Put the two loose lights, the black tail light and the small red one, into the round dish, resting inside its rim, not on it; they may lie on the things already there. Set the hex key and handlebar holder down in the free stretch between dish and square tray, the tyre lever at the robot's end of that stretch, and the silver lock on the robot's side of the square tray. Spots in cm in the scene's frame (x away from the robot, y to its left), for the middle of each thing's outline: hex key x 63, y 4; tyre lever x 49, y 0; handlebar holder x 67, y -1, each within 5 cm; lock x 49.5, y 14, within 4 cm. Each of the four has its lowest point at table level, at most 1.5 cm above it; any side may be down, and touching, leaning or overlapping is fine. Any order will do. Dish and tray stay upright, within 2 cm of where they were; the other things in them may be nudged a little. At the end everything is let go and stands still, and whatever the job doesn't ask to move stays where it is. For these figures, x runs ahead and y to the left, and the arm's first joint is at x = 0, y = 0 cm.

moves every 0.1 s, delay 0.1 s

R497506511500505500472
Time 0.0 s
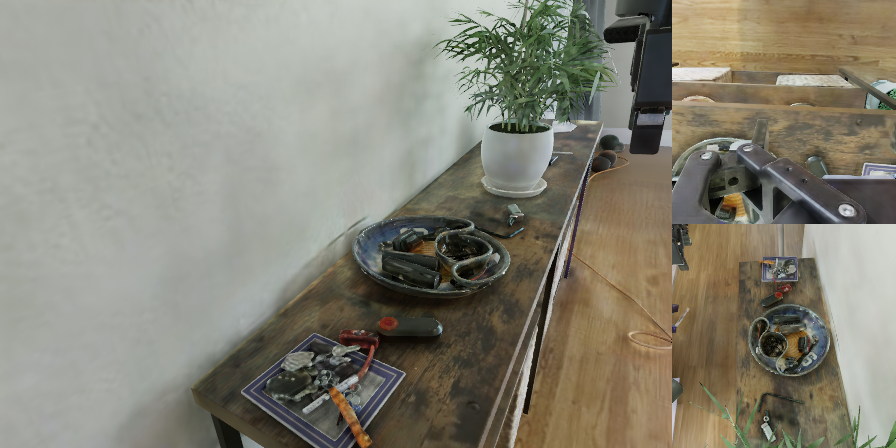C525 R575532350506600497447501415087e658434275

R493511522500510500472
R487522544501519499474
R481531562500525499483
R477539577500531498493
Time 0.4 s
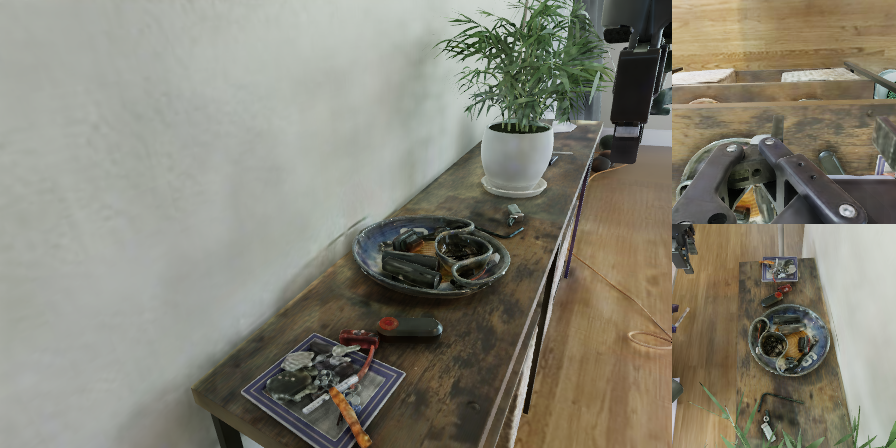C525 R573535355505600498438501421063e653433279

R473544585499534497500
R470547589499535497500
R468549589499536498500
R468549589499536498500
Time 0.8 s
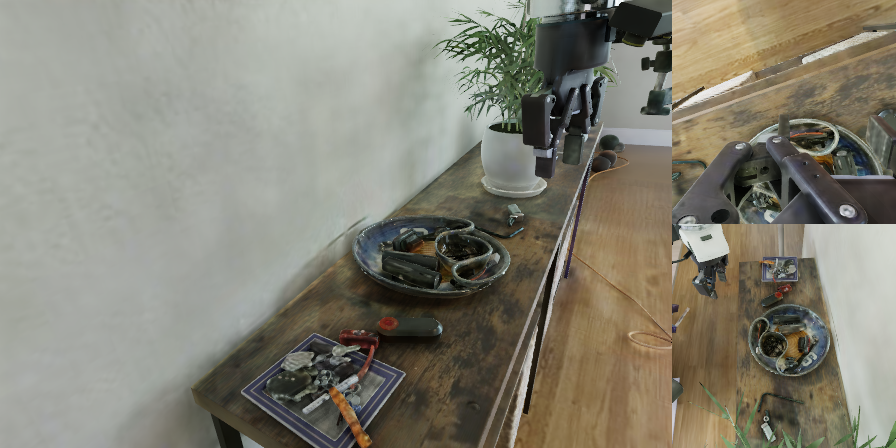C525 R567547377506600497416503445059e635432295

R468549589499536498500
R468549588499535498500
R468549588499535499500
R470547583499533499500
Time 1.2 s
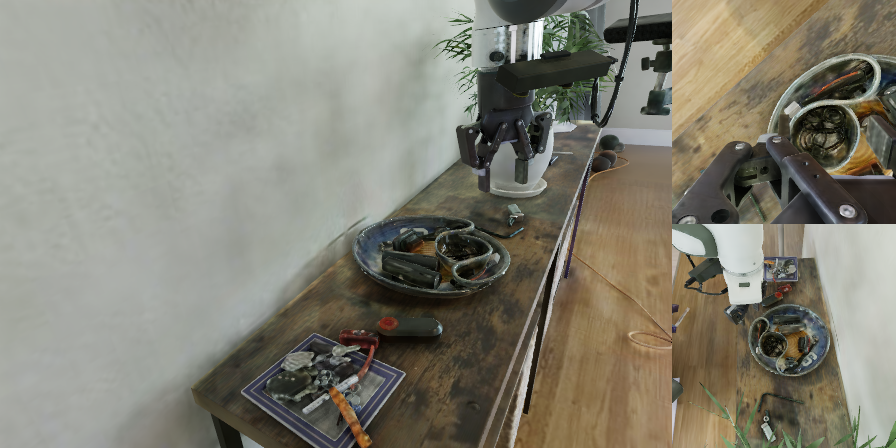C525 R560561400506600495403505478059e616440315

R472545578499531499500
R476540567499530498500
R479534557498530498500
R482530547498524499500
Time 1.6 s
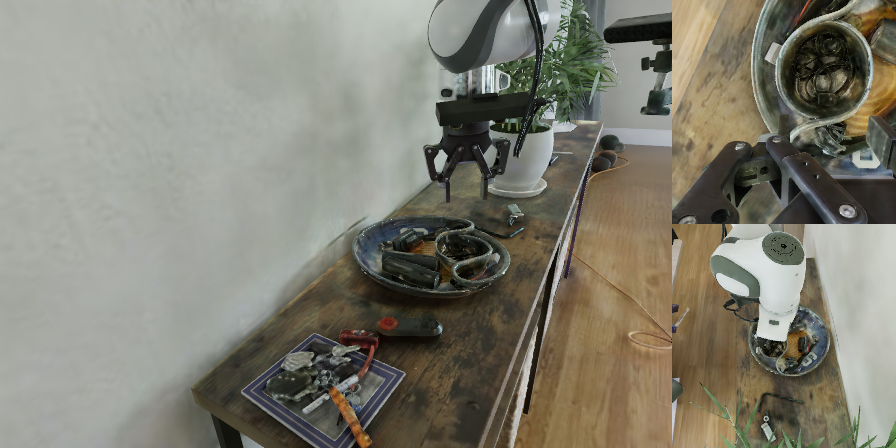C525 R553574421505600494401506510059e603454331

R484527541498517499500
R488526531498510499500
R491526523498506500500
R494522514497504500500
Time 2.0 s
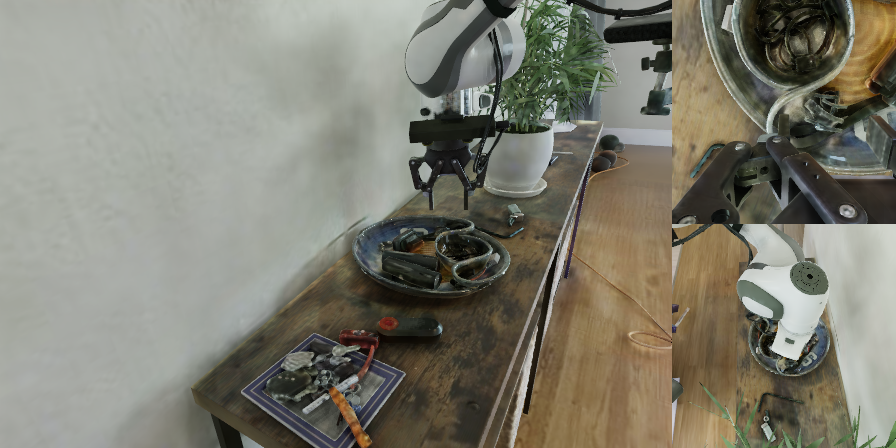C525 R549583432505600494403507525059e597466340

R496518507497503500500
R497510504498502500500
R498503502498502501500
R498499501
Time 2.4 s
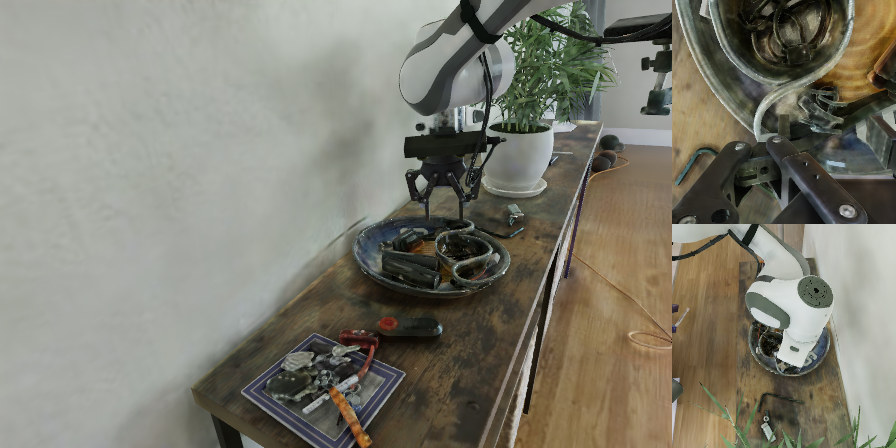C525 R549589434506600493404508526059e595472343

R498497501498502501500
R499497501
R499498500498502501500
hold
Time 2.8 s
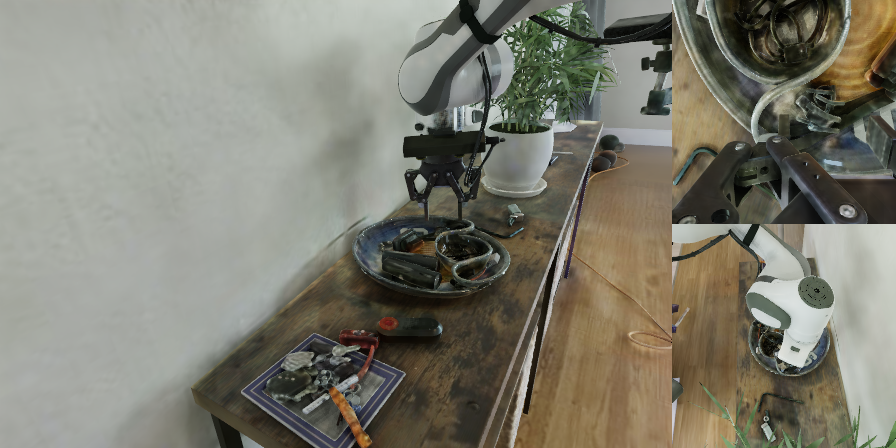C525 R548589435505600493404507527059e595472343

hold
hold
hold
hold
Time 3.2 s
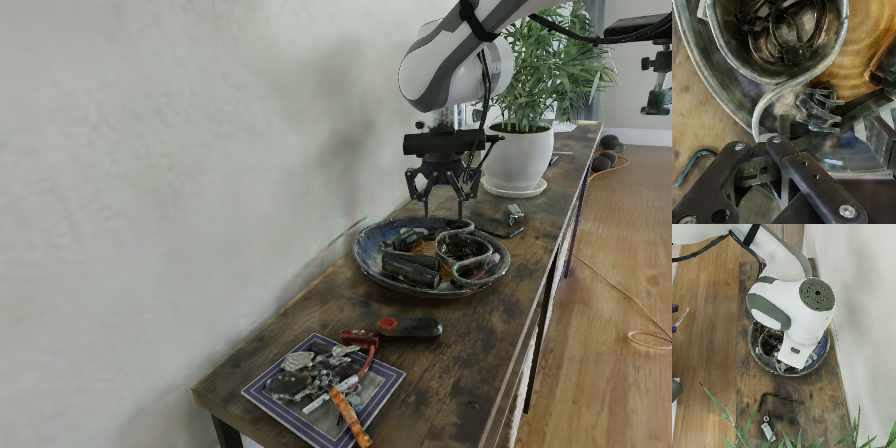C525 R548589435505600491404507528059e595473343

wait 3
R500505499
R500511499
R500516499
R500520499
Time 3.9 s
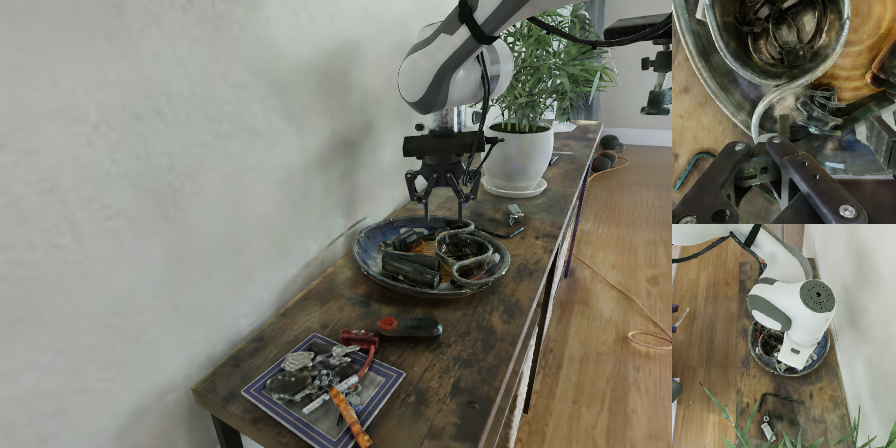C525 R548590434505599491404508528059e595473344

R499520500
R498520502
R498518503
R498516503
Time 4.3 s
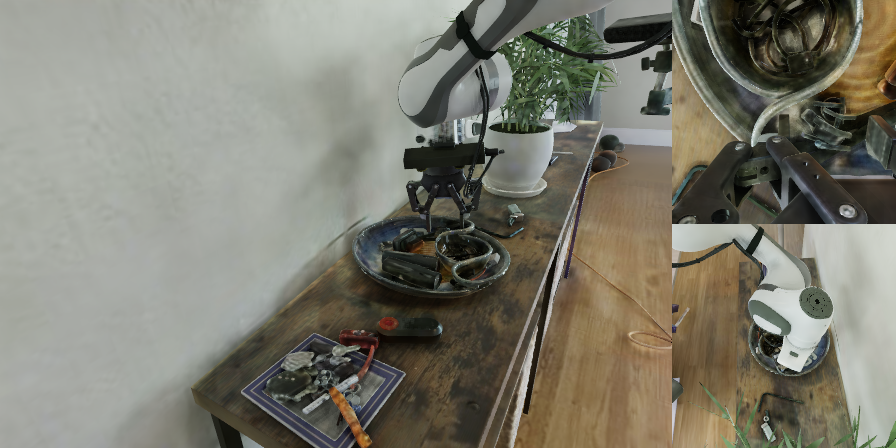C525 R549596433506599489404509528059e594476345

R498511503
R497507503
R497503504
R497502504
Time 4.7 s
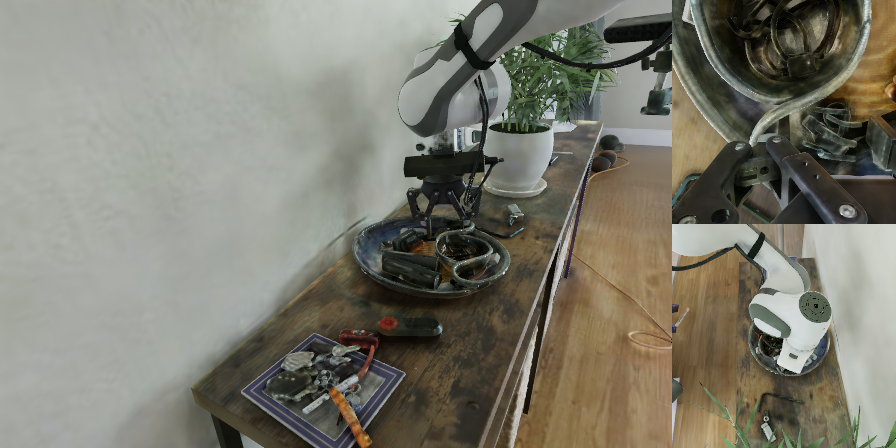C525 R549599433506599489404509528059e594477345

R497502504
R497502504
R498502503502499501460
R500502501501499501460
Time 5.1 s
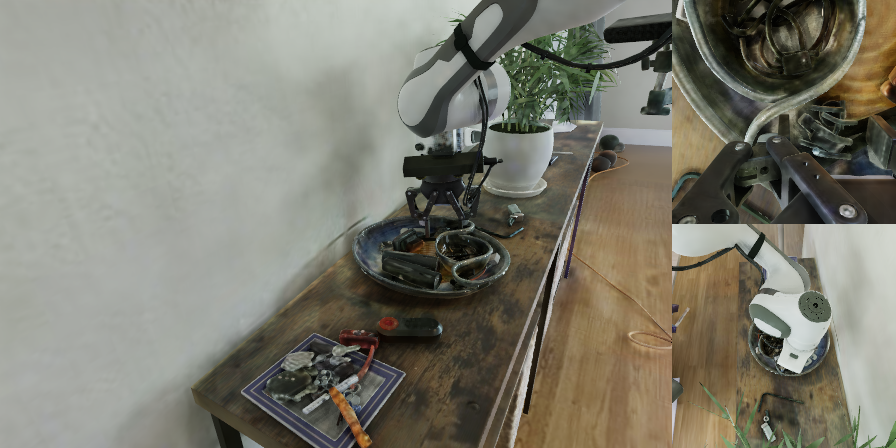C525 R549599434505599490404508528058e594477345

R501502500500499501460
R502502499500499500460
R504502498499499500460
R504502498499499499460
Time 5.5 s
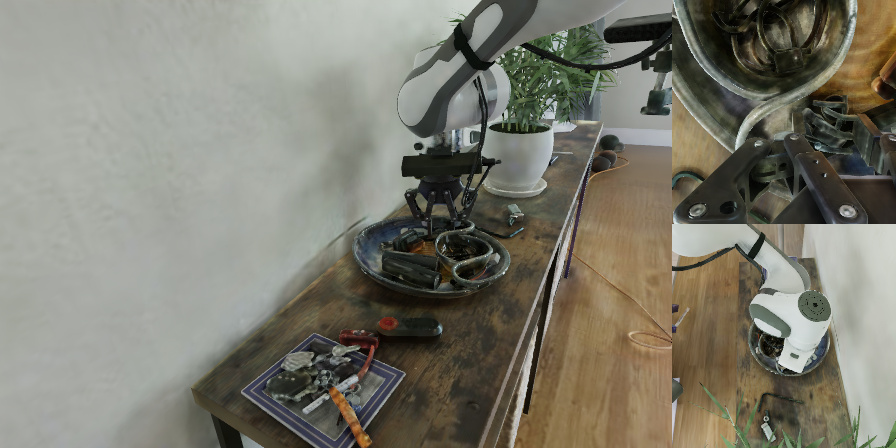C525 R547598434504600491404507528040e594477345

R504502498499499499460
R504502498
R504502498
R504502498
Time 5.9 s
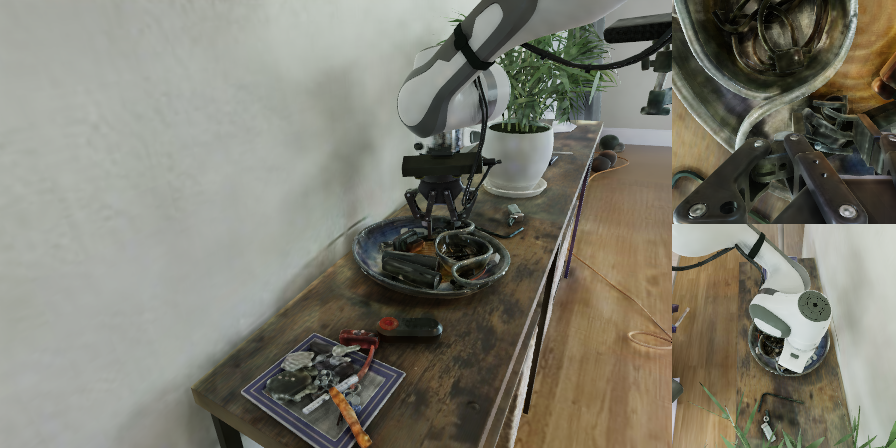C525 R548599434504600491404506528040e594477345

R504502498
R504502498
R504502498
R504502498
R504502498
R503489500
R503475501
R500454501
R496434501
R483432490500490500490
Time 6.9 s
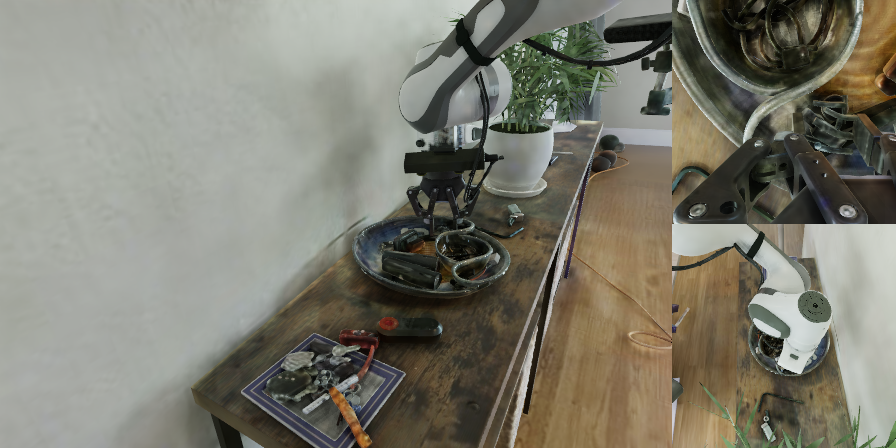C525 R549596435504599490404507528040e595476345

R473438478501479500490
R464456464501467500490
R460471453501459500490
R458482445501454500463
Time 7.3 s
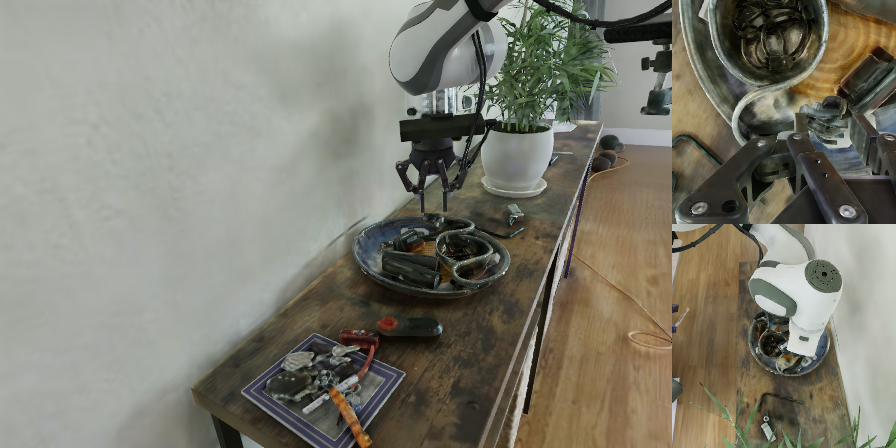C525 R541582430504600491400504506033e595469341

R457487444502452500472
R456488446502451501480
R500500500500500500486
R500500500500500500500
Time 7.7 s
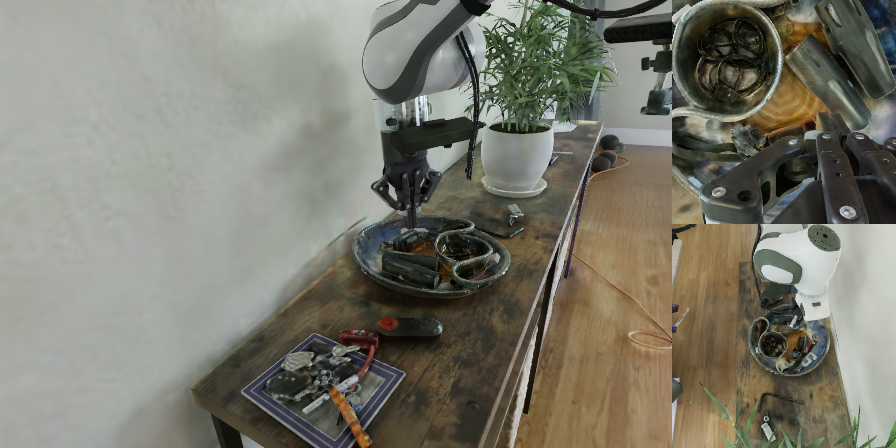C525 R528582414507599491407503462002e593466336

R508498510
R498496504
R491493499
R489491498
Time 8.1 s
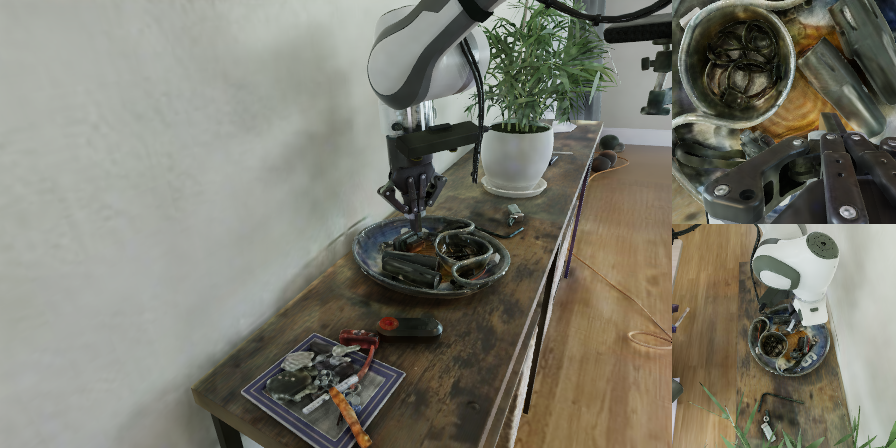C525 R531584415508599490407504464000e594466337

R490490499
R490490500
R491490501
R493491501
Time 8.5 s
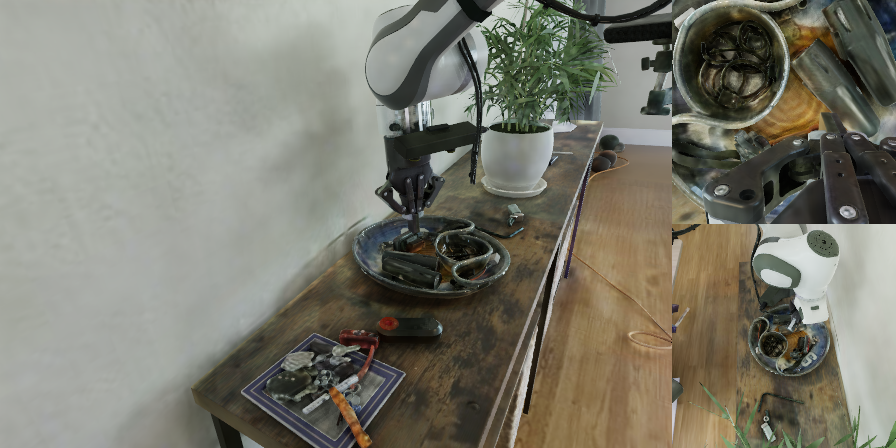C525 R530584415507599490407503463000e593466336

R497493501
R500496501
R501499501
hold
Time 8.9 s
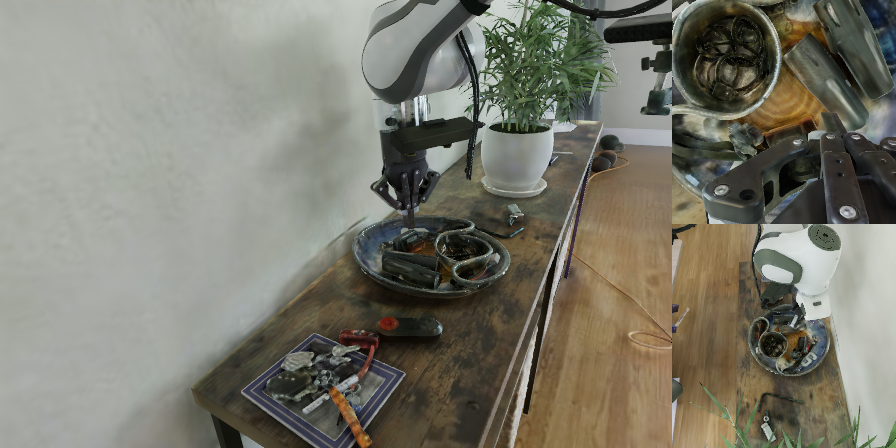C525 R528582415506599491407503463000e593466336

R502501500
R502501499
hold
hold
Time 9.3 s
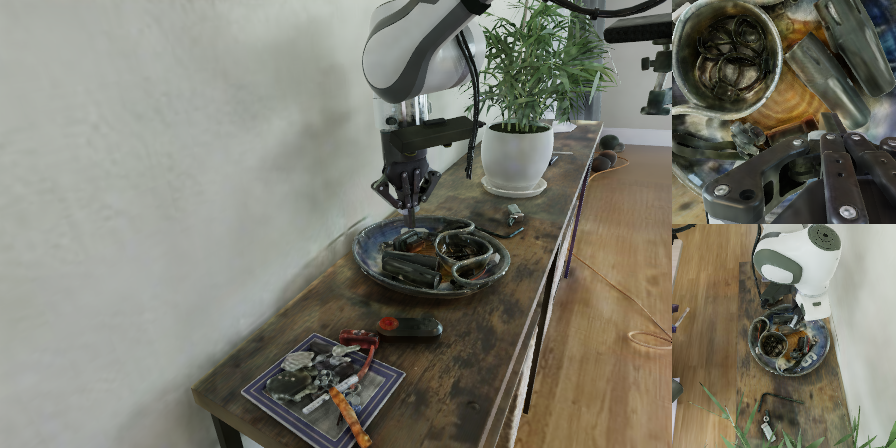C525 R528581415506599491407503464000e593466336

hold
R506501506500489501540
R512502513501479501540
R519504523502465502540
R525507532503457503540
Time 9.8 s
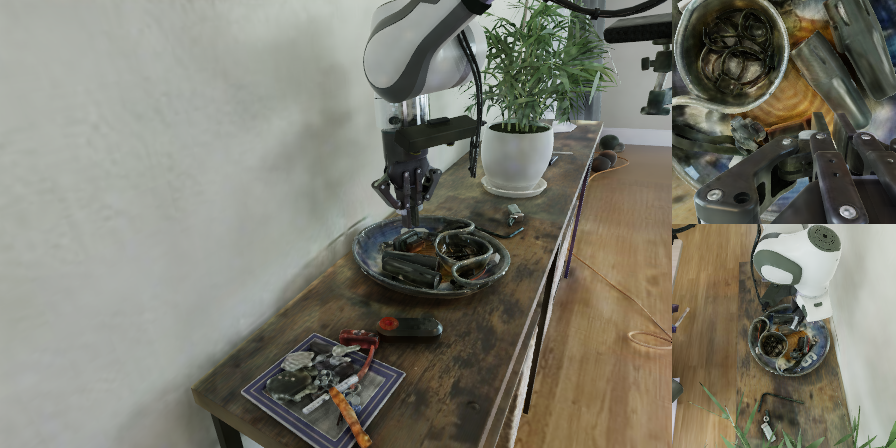C525 R530581416506599492411502454016e594466336

R527512536503455504534
R526517535503457504526
R520518529503465503517
R513517523503472503508
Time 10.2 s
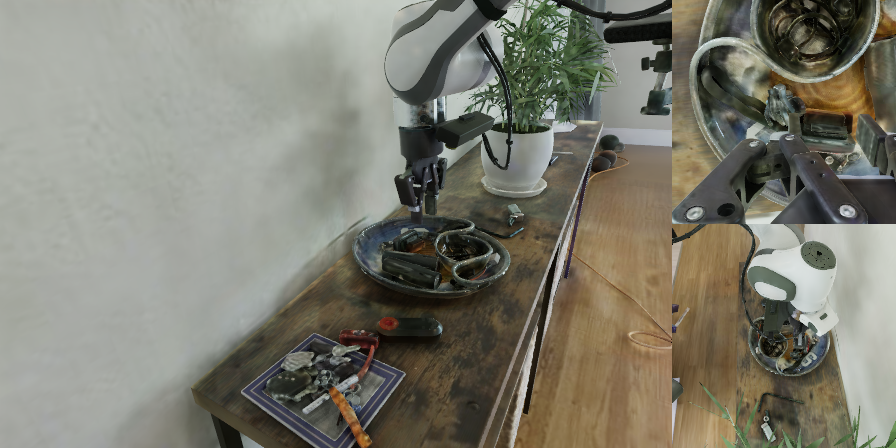C525 R538583425505600495436500423050e597466340

R505512515502481502500
R500508509502488501500
R498504507502492501500
R497503507503494500500
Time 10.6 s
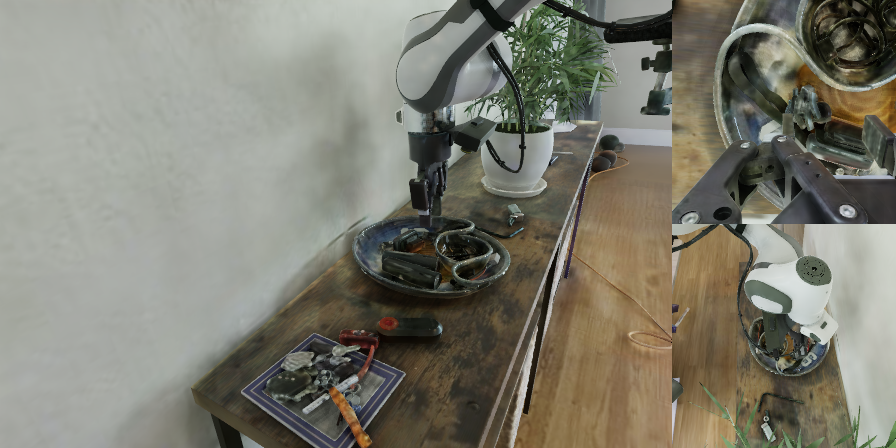C525 R541586428504600496449499414054e599468342

R498503507503495500500
R499503507502496500500
R500503506501497501500
R500503505
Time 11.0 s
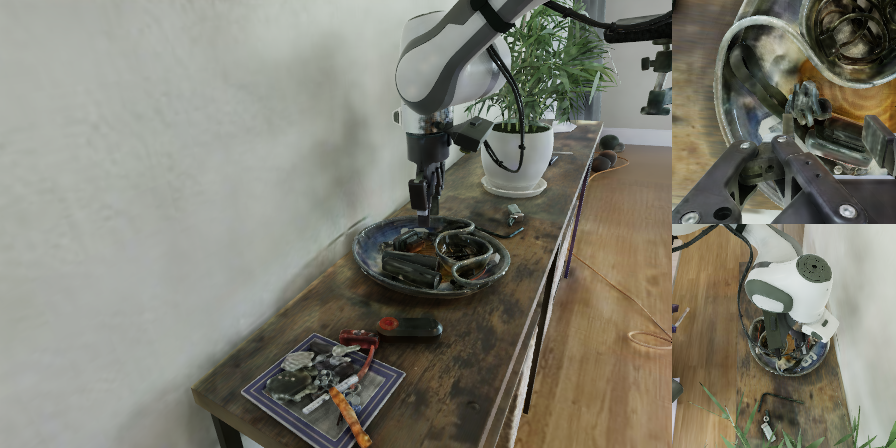C525 R540587429504600498452500412054e599468343

R500502504
R499501502
R498500501
R498499501
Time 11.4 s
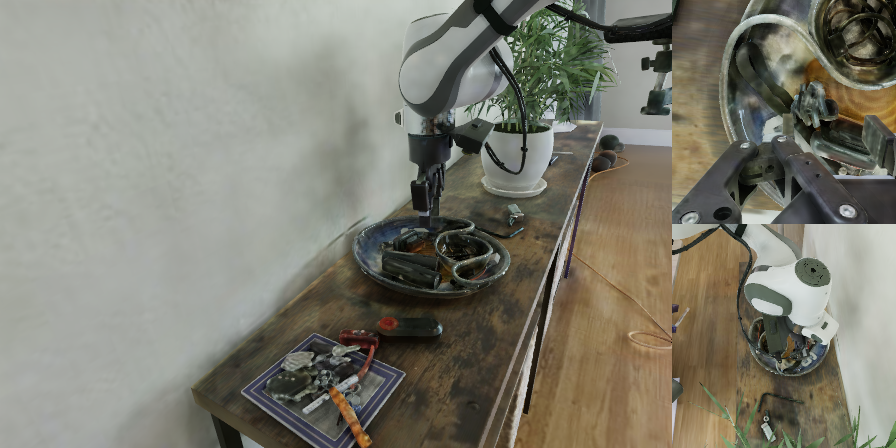C525 R541587430503600498453500412054e600468344

R499499501
hold
hold
hold
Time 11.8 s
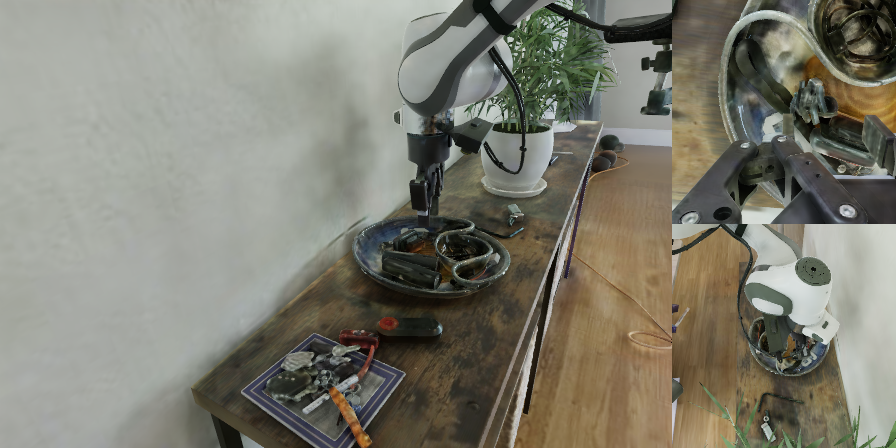C525 R540587430503600498453500412054e600468343

hold
R502503499503497492500
R503506499507493486500
R502508498508491481500
R501509496509492480500
R503511497506495484500
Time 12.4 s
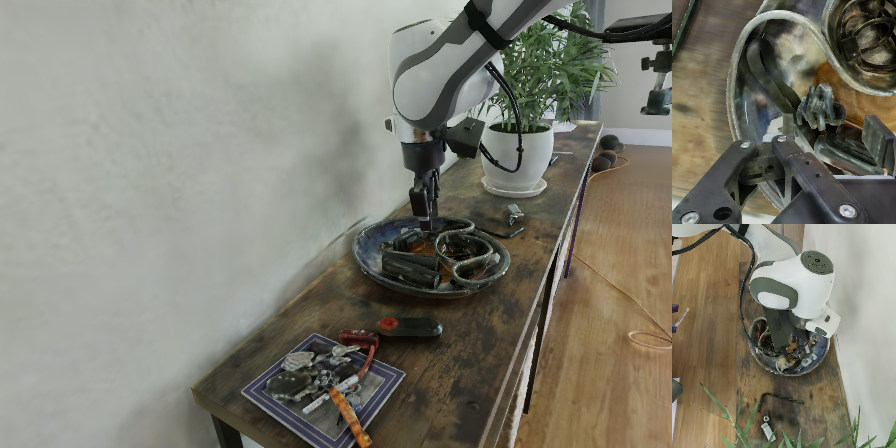C525 R541589430514599505462510408054e597470342

R506512500504498489500
R510513503502501494500
R513514505501502496500
R511513505501502497500
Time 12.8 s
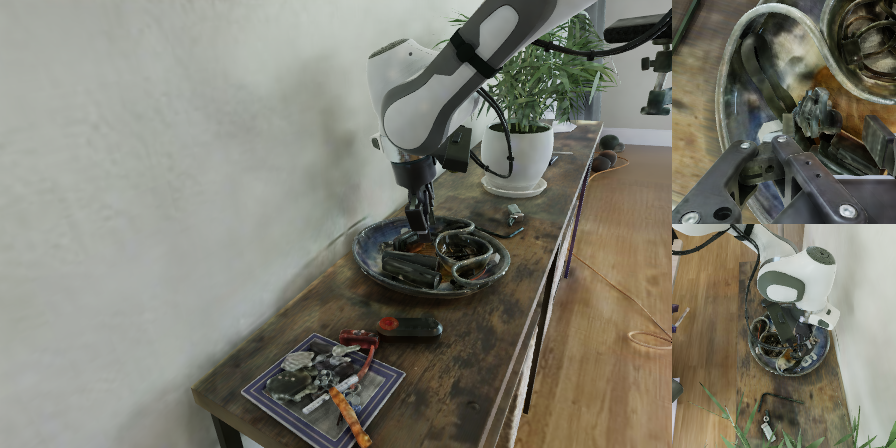C525 R541594429523597510468517407054e592473341

R508513504
R504510504
R503509504
R502505504
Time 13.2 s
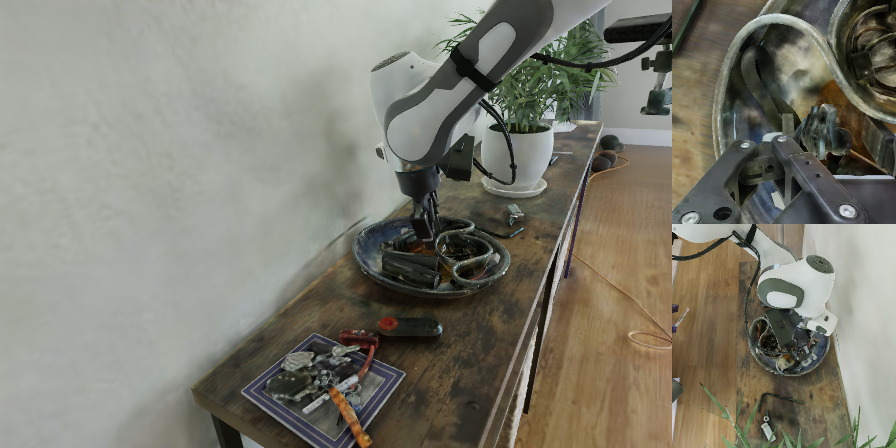C525 R543598430525596509468517407054e591475342

R502502504
R501500504
R501499503
R501499502
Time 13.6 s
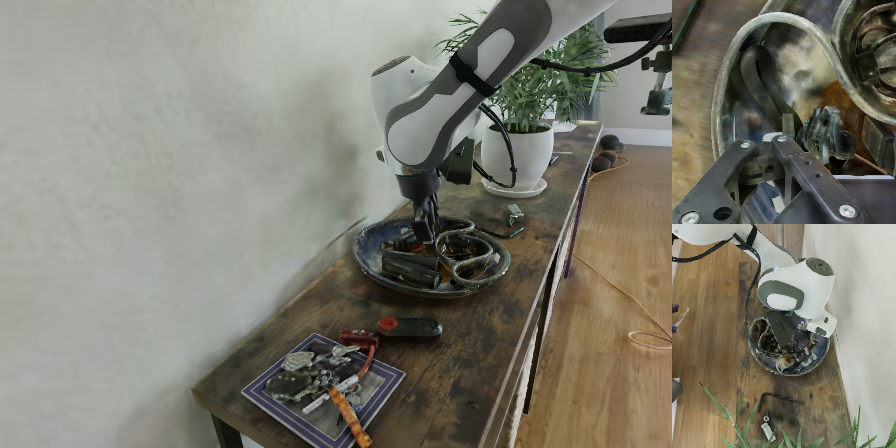C525 R543599430525596510467518407054e591476342

hold
R500500500501501500460
R500501499501500500460
R500501499500500500460
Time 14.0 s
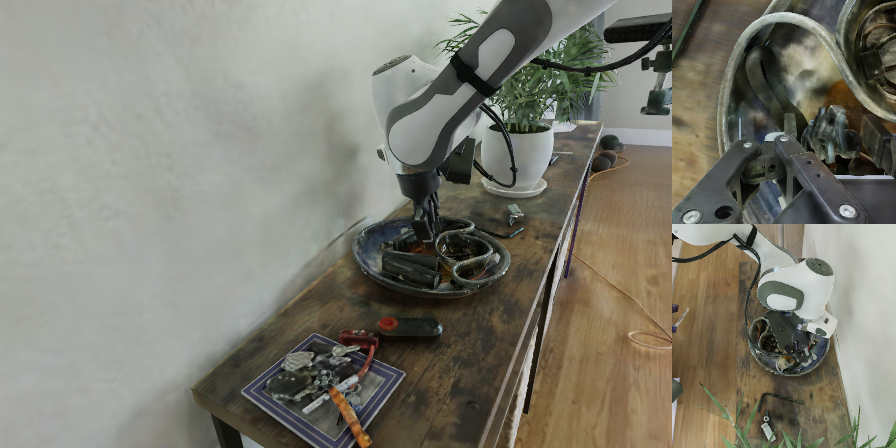C525 R543599431525596511466519408047e591476342

R501501498500500500460
R501501498500500500463
R502503498499500500466
R502503498499500500470
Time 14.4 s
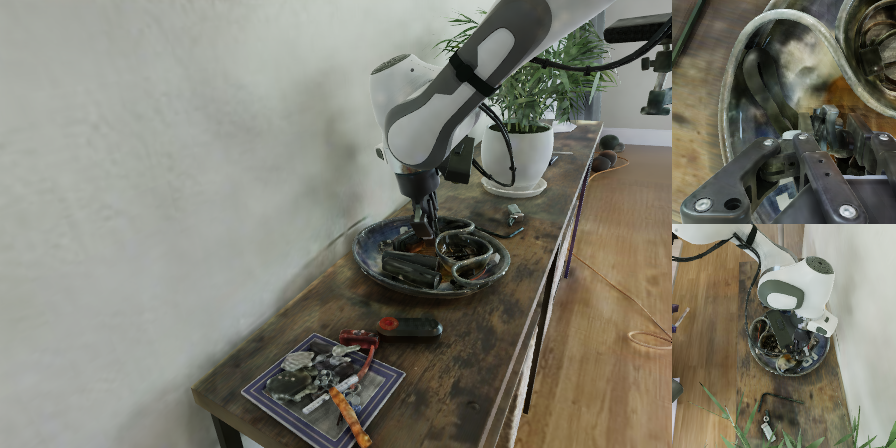C525 R543598431525596511466519408031e591476342

R502502498499500500470
R502502498499500500470
R502502498
R502502498
R502502498
R502502498
R502502498
R502502498
R499490497
R496477496
R490457493
R485437491
R473428478498497501490
R463427467498493503490
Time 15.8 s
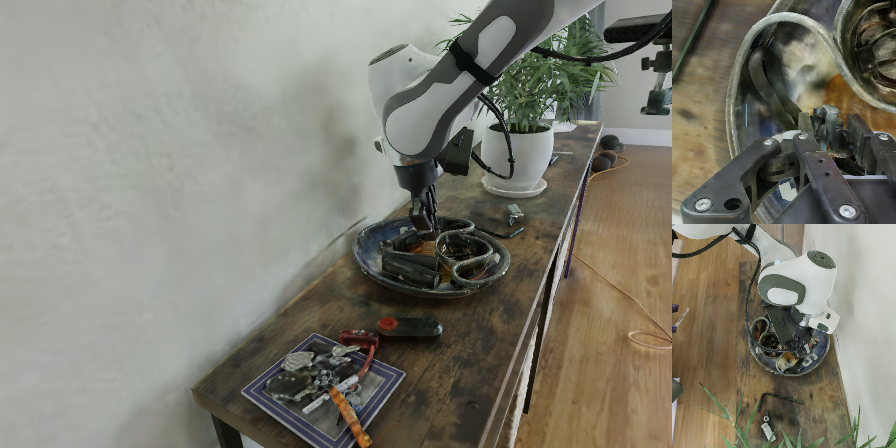C525 R542592431525596511466520408031e591473340

R451446446495486506490
R446465430493481509490
R445482420491478510490
R445491419491476511490
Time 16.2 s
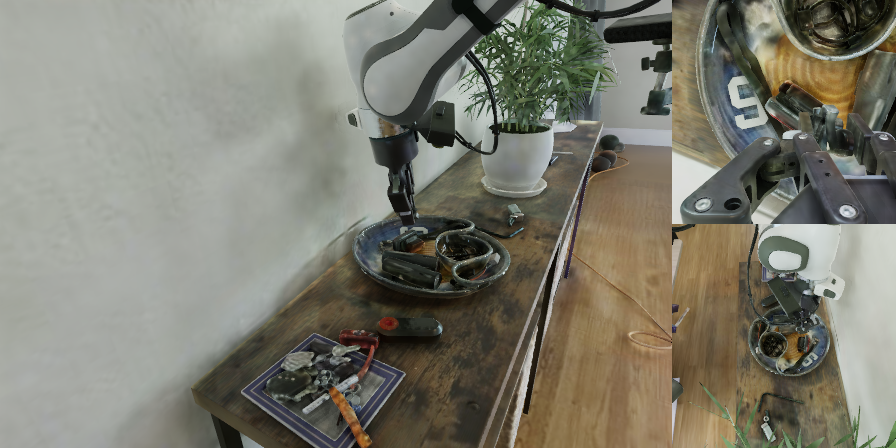C525 R527580418519598511478515404031e592465334

R449495426492477511490
R453497434492479511490
R461498446493480510490
R466500455493481509490
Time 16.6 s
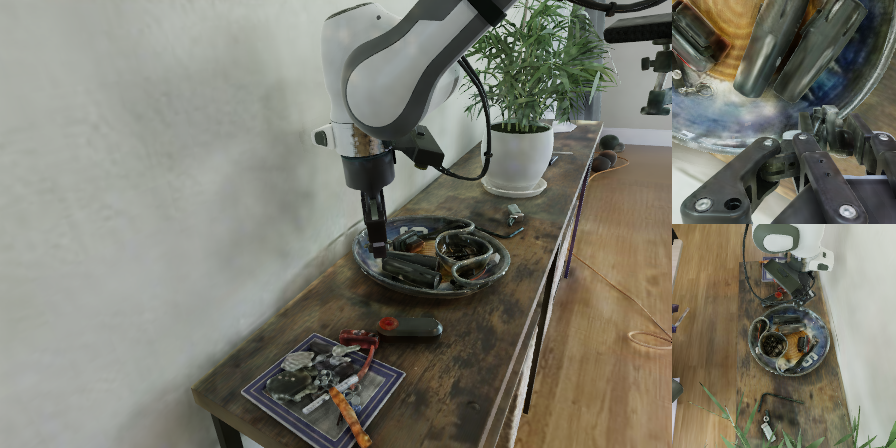C525 R512584395508600505500505400031e591462330

R473504467495487507490
R477509475497493506490
R483516486499497505490
R486523493499498504490
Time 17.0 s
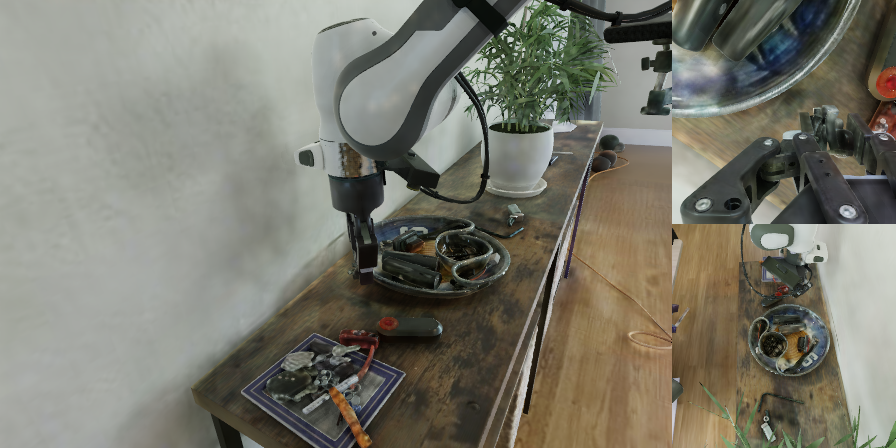C525 R506588385504600501512500401031e590462329

R488523497499499503490
R488520500
R488514502
R487509504501499503490
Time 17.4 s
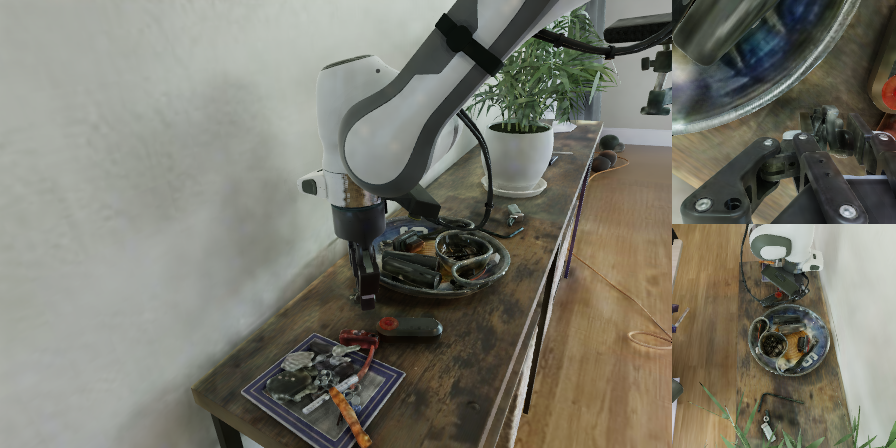C525 R506598382503600499513499401031e588466331

R486504505501499503490
R486500506502499502490
R487498506502499502490
R487498506502499502490
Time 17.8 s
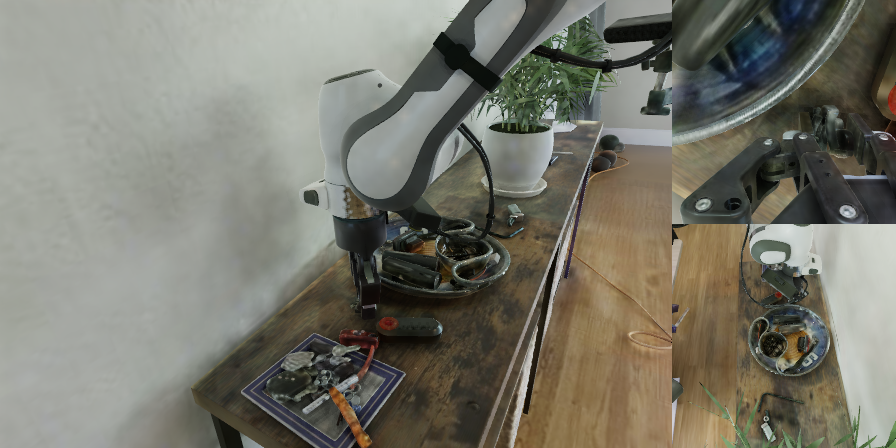C525 R506601382503600499513498401031e587468332

R487499506502499502490
R487499506
R487499506502499502518
R487499506501499502518
R487499506501499503518
R488498506501499502511
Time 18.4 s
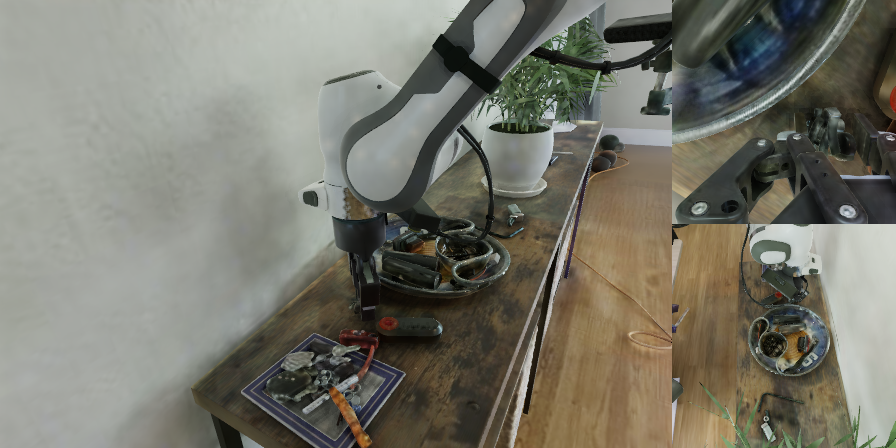C525 R506602382502600499513499401042e587468331

R491495505
R494494503
R498494501
R501496499
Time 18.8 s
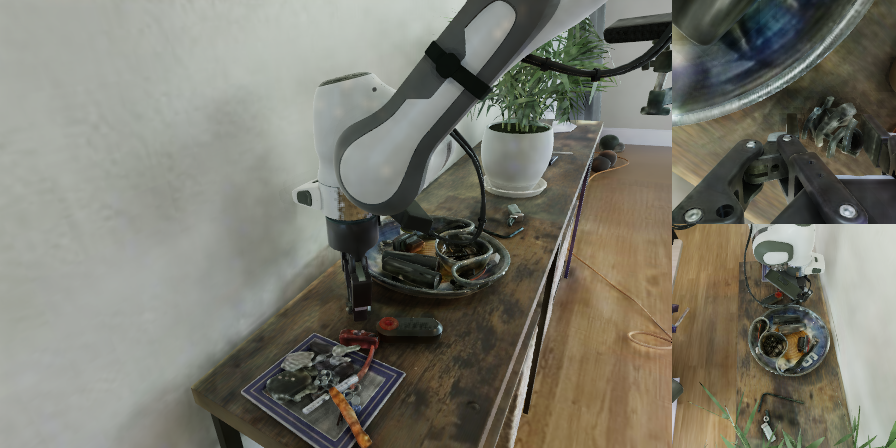C525 R502602384500600501514501401048e586470332

R503498498
R504499498
R504499498
R504499497
R503498497
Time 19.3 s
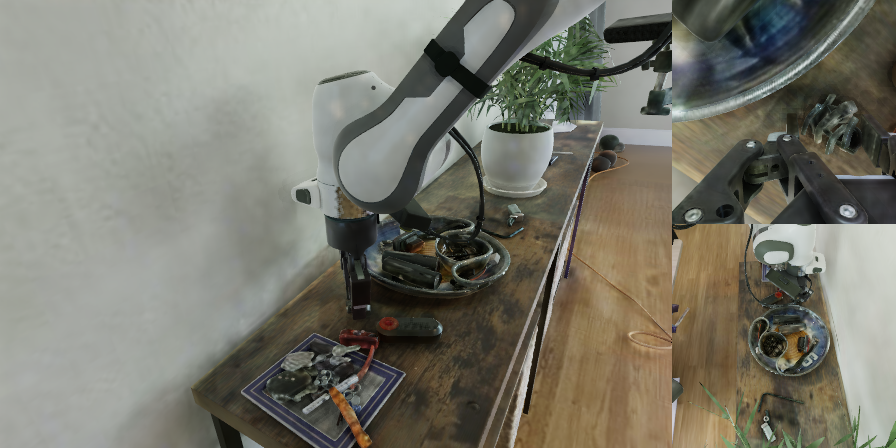C525 R502601384500600501514501401048e586470332

R502498498
R501498498
R501498499
R501497499
